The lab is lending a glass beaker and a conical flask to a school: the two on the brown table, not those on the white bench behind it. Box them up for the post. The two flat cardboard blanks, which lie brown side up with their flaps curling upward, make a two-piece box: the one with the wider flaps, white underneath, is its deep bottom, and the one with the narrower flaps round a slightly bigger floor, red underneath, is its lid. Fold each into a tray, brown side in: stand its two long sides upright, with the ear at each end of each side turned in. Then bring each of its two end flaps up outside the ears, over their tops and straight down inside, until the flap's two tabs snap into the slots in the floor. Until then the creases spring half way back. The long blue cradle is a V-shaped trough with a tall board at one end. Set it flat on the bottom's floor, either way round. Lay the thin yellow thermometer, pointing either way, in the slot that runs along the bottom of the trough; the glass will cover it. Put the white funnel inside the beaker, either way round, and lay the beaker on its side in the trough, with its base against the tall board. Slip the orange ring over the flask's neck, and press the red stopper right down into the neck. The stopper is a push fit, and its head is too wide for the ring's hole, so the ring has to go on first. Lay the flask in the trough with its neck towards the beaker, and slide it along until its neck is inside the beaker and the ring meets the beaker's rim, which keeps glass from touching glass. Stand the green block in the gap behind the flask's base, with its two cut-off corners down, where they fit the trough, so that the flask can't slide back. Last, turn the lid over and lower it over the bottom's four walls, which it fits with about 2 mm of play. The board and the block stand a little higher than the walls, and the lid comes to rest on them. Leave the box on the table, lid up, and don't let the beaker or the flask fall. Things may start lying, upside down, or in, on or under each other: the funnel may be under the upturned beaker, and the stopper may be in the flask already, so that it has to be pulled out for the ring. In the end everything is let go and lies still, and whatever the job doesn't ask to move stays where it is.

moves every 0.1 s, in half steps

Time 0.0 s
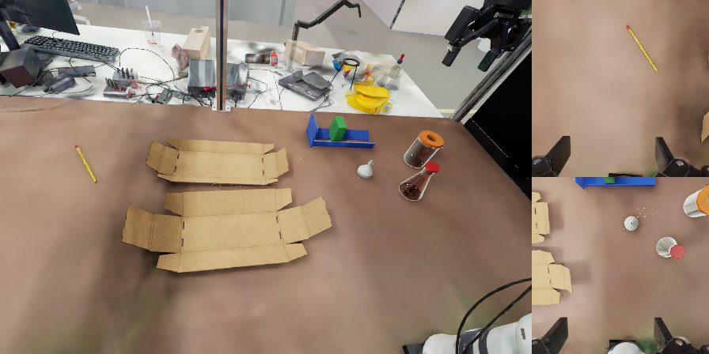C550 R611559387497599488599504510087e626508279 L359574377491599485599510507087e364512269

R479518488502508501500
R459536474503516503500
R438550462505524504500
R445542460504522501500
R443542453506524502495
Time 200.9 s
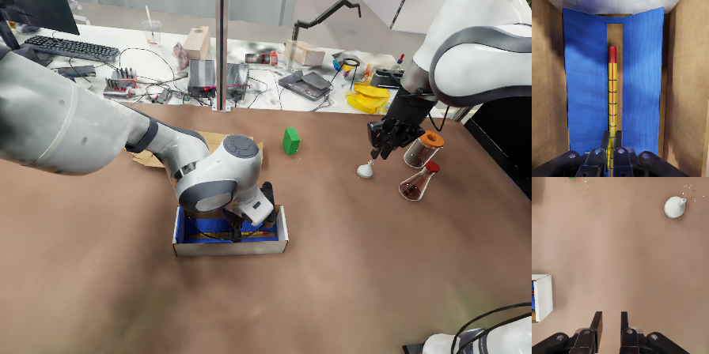C550 R581607365500600500599500511022e633506262 L496676342500600500510500400007e411544290

L495498496
L495500496
L496500499500500500514
hold
hold
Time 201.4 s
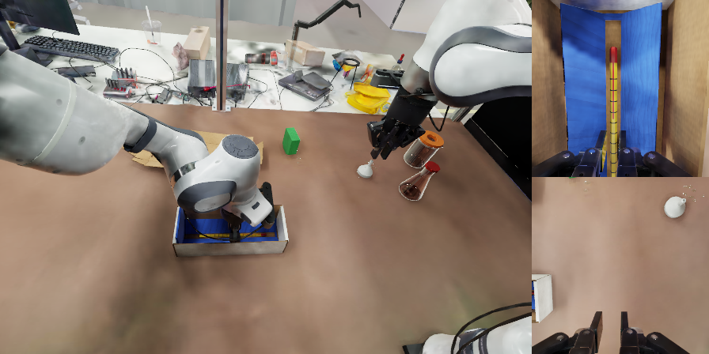C550 R581607365500600500599500511022e633506262 L495675342500600500509500400018e411543289

L502500501498500499493
L500506500498500499487
L501506498498500499491
L503504500
L504502501
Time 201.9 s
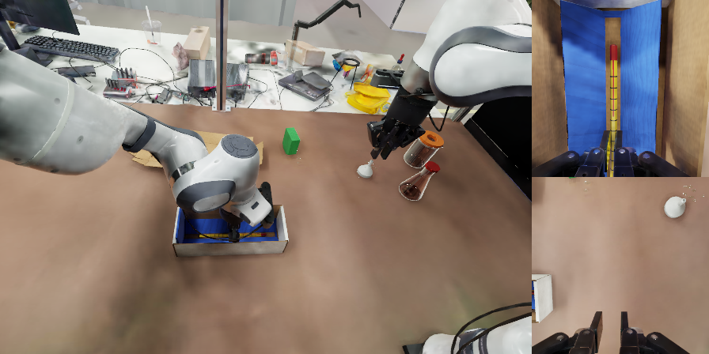C550 R581607365500600500599500511022e633506262 L495675342500600500510500400008e411543289

L507502501
L507502501
L507502501
L507502501
L506502499
L506502499498500499509
L504502498498500499509
L504502498498500499506
L503504500
L503502500
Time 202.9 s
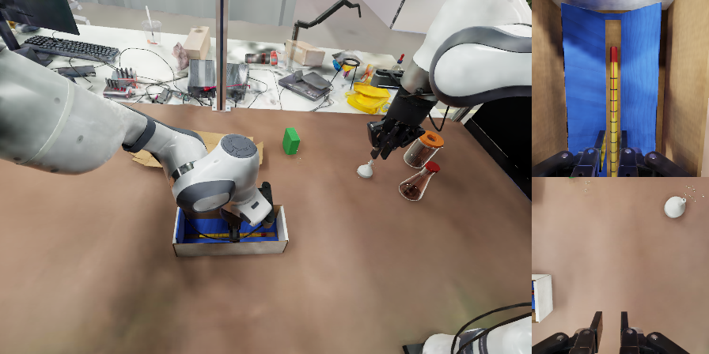C550 R581607365500600500599500511022e633506262 L495676342501600500510500400018e410543289

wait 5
L502464501
L502428501
L499394502
L489368501
L480354499501502506500
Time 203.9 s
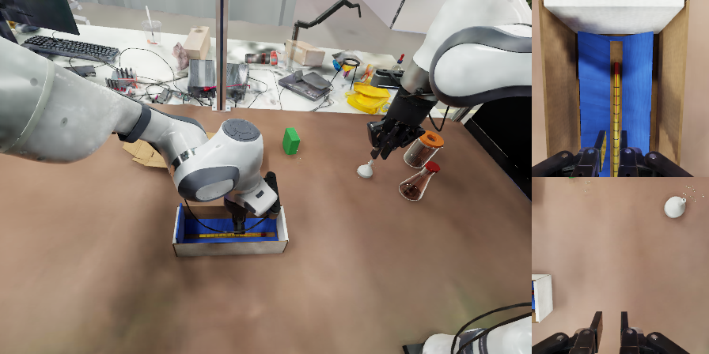C550 R581607365500600500599500511022e633506262 L498664343504600500510499400018e408539288

L475352495501502508500
L474392494501502508500
L474434491499500507500
L476472491499500507500
L476492491498500506500
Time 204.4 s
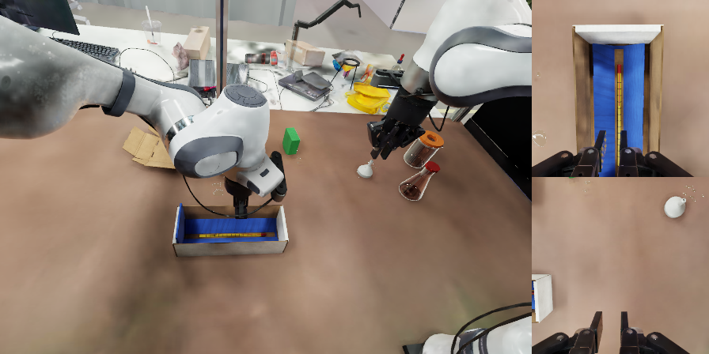C550 R581607365500600500599500511022e633506262 L498649343503600500509500400018e405532283

L475496492
L478496492
L481494495
L485494496
L488492495
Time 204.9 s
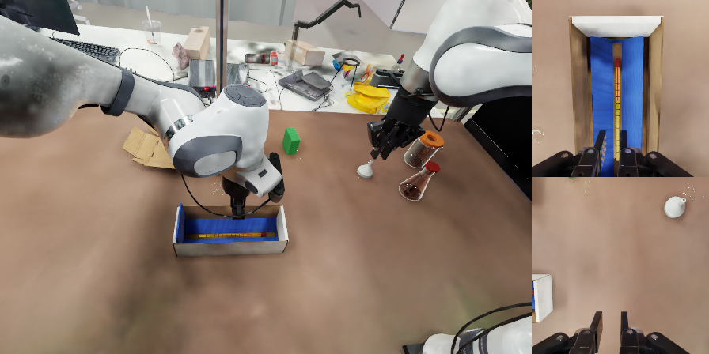C550 R581607365500600500599500511022e633506262 L496649342501600499509499400018e404532283

L493492496
L494492498
L496496499
hold
hold
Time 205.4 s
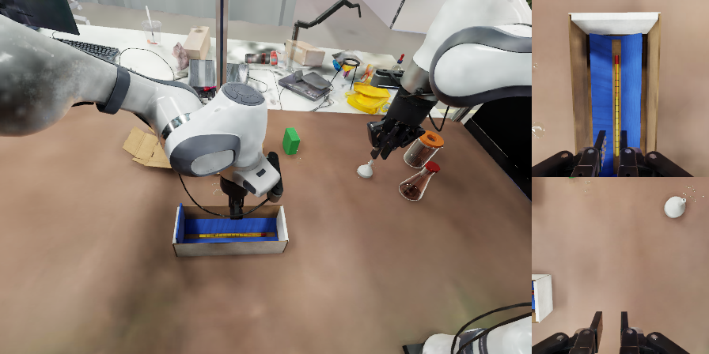C550 R581607365500600500599500511022e633506262 L495648342500600499509499400018e404531282

hold
L503502503
L503502503
L503502503
L503502503
L503502503
L503502503
L503502503
L503502503
L503502503
L503502503
R522458508508490509530 L471472510
R543418517513478519530 L439444517
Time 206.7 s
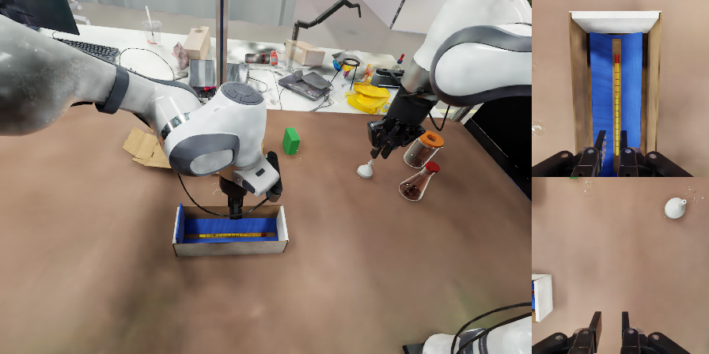C550 R581605366499600501599501513028e634507261 L494647343500600499509499400018e402530282

R574398530521468528540 L407416524
R597392531524464533540 L384396521
R587424520524466533539 L383398510
R568458509523468532530 L392406499
R546488501520470529521 L404420491
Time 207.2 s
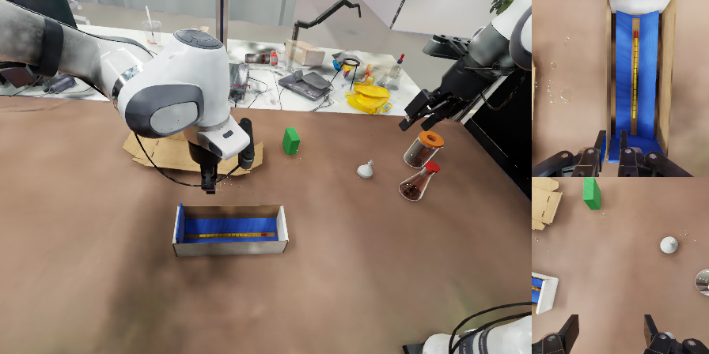C550 R597590374482598512594513532074e644509252 L478631350502600500510500401018e392520276

R537510499518470528512 L411430489
R534518502518472525500 L414434491
R534518502520472527500 L414434494
R535520505518472528500 L414432497
R535520505520470529500 L413432498
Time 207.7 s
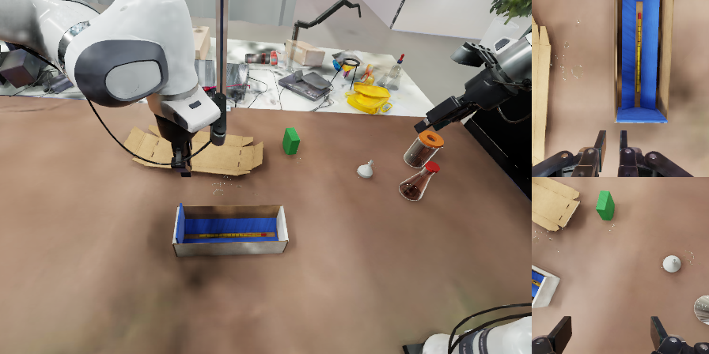C550 R607593377467593518585521548081e651511249 L464619352502600500510500400018e385514268

R536522507520470529500 L413432498
R544528510523468532500 L434452495
R550530515524464533500 L458472488
R532522508518472528500 L479490485
R535524514520470529500 L487500484
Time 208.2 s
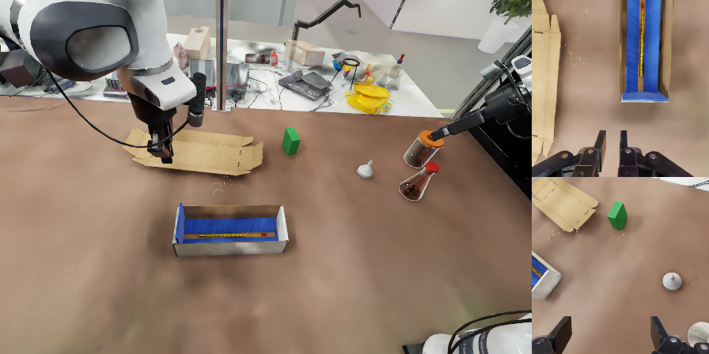C550 R619599380451585520571526565081e660514250 L455612353502600500510500400018e381511263

R539522519523468532500 L490502487
R524514518520474527500 L492500488
R536516522521472528500 L493496489
R542516524521468531500 L495496493
R529510519517472527500 L498496496
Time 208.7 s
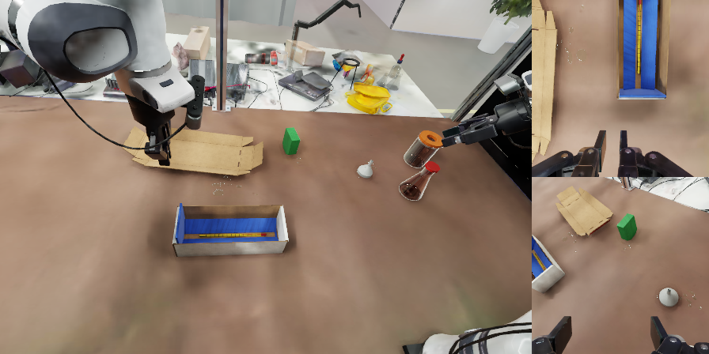C550 R629604384437574521556526578081e669518255 L454612352501600499509499400018e381511262

R539512519517470530500e578548541
R543514520520466532500
R527508517517472527500
R536514519519470531500
R542518519520464532500
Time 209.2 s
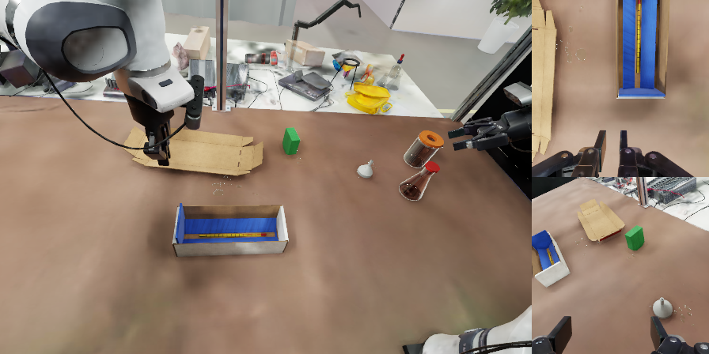C550 R639608388425563518541523588081e680525263 L454612351500600499509499400018e381511262

R531516516517470527500
R539522519519468531500
R545528521520464535500
R552538525523458538500
R557546529525456542500
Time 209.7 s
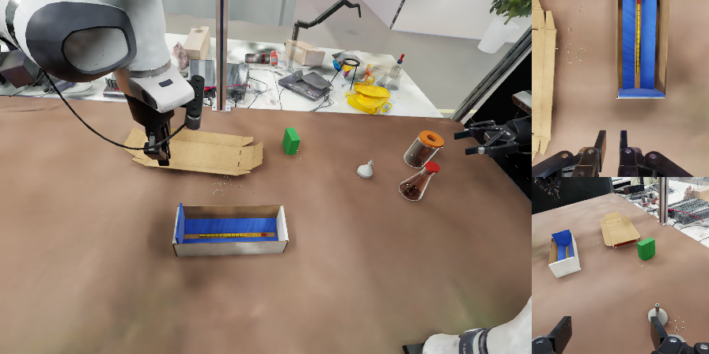C550 R651612391414551509520516597081e693539271 L454612351500600499509499400018e381511262

R553560531524458540500
R549570532521462541500
R531560526516470531500e549648579
R525568523511478525500
R523574522507482519500
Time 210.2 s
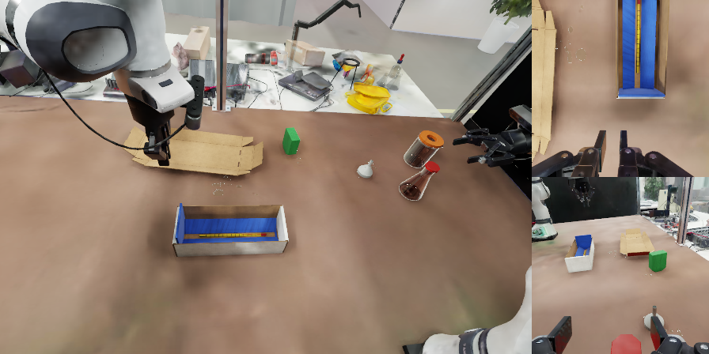C550 R661623395407536499502507600081e703562283 L454612351500600499509499400018e381511262

R527584520507484516500
R524594518506484515500
R520602517507486514500
R513602516505486512500
R505586512505488512500
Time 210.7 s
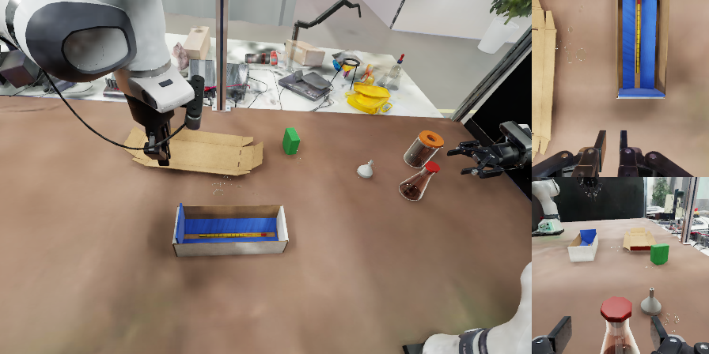C550 R668638397405532496497504600081e704575292 L454612351500600499509499400018e381511262

R502576510504488511500
R499566507504488511500
R498560506504488508500
R496556505504490508500
R493550505502490507500
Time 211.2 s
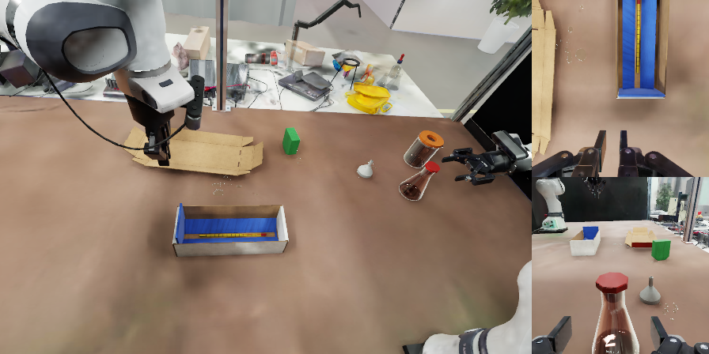C550 R671647399405529494494502600081e702584298 L454612351500600499509499400018e381511262

R490546502502490507500
R490542500502490507500
R487540500501492506500
R488538498501492506500e479520537
R488538498501492506500e478518539
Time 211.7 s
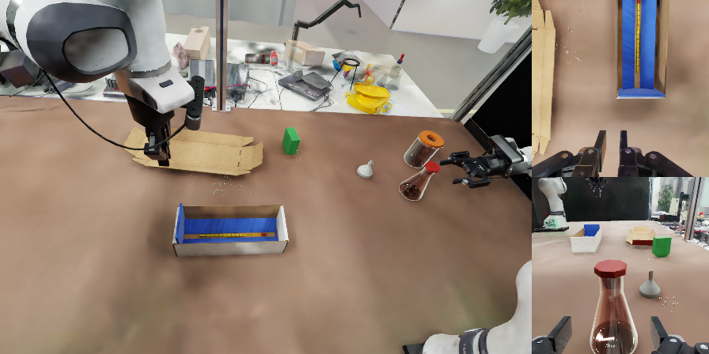C550 R672651399404529493493501600081e700588301 L454612351500600499509499400018e381511262

R486530499502492507500
R482520500501492506500
R480512499501492506500
R480510499501494506500
R480510496502494507500
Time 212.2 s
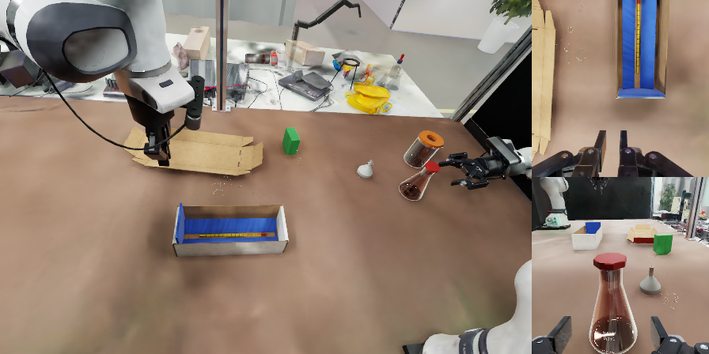C550 R672653400405529492492501600081e699589304 L454612351500600499509499400018e381511262

R481510495502494507500
R483510496501494506500
R487508500
R493504502
hold
